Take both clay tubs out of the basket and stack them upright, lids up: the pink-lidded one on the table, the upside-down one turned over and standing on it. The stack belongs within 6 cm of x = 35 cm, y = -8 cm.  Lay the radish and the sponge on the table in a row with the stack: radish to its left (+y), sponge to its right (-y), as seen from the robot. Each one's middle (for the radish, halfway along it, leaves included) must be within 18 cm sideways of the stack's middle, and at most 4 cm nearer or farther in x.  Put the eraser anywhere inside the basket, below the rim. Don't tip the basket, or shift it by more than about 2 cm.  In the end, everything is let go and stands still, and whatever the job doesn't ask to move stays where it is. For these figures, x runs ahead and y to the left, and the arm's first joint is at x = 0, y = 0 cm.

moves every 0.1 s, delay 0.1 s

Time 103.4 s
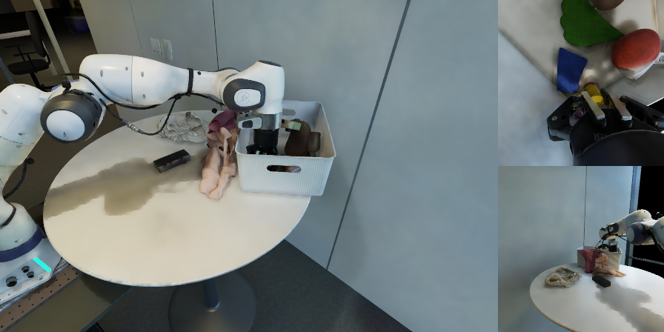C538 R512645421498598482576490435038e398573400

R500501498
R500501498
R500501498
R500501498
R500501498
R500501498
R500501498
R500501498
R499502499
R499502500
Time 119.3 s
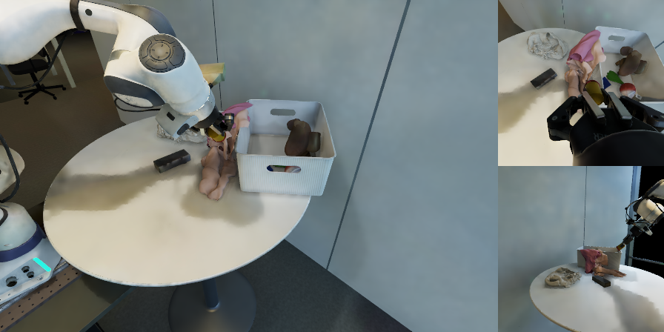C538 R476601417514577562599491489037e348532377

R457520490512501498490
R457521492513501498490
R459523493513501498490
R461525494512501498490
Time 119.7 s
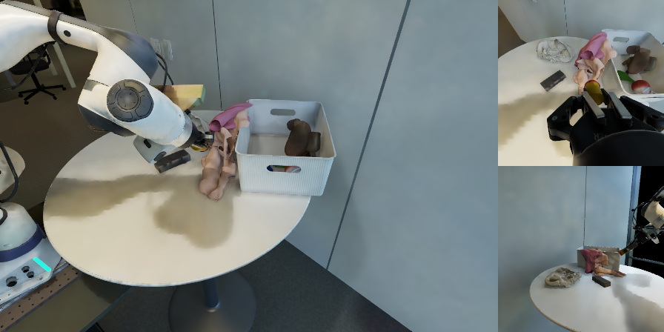C538 R463609414514569571599494485037e339531376

R463527494512500498490
R473518496509500498490
R475518496509499498490
R474518496511499497490
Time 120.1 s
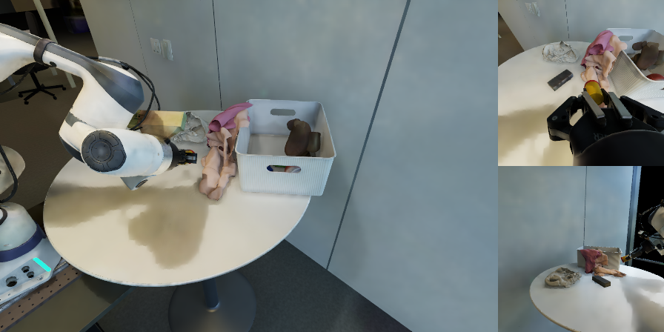C538 R453618412516560578598498482037e334531376

R471521496512499498490
R476515496510499498490
R478518496510499497490
R480520497510499497490
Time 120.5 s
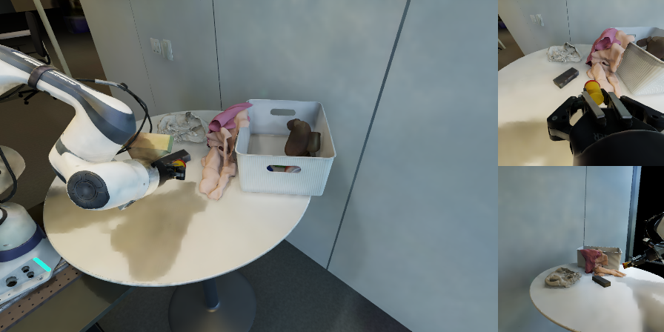C538 R445627410517552584598501480037e333531375

R480524497510499497490
R487518497508499498490
R495519498506498498490
R503518499504498497490
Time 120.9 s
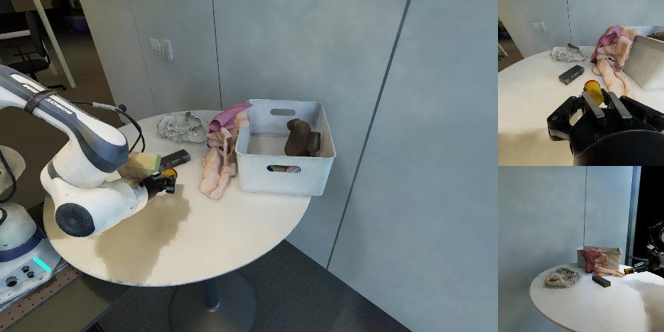C538 R437635409518546587598502479037e334531374

R506519500503497497490
R508518499502497497490
R508516499501498497490
R509513498501498497490
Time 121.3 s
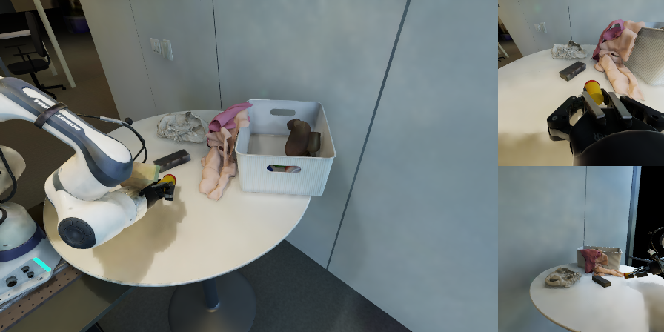C538 R436641409518544588598503479037e339531373

R510509498501498497490
R510508498501498497490
R511508498500498497490
R511508498500498497490
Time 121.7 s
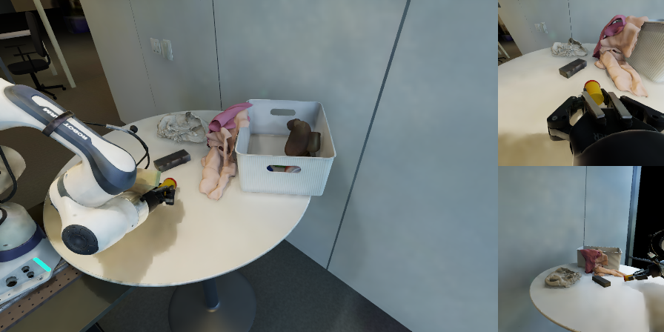C538 R435645410517543588598503479037e342531373

R511507498500499497490
R512505498500499497490
R512503498500499497490
R512502498500498497490
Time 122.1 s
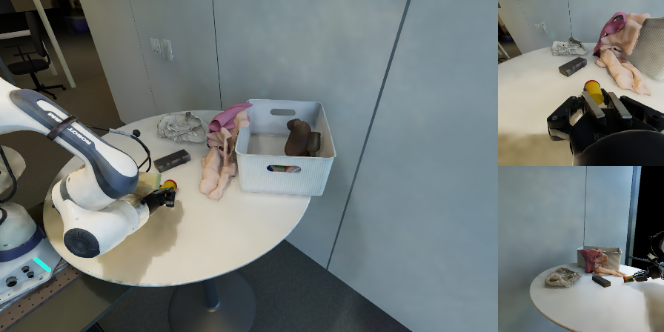C538 R435647410517543589598503479037e344532372

R512500498500498497490
R512500498500498497490
R512500498500498497490
R512500498500498497490
R512500498500498497490
R512500498500498497490
R511500498
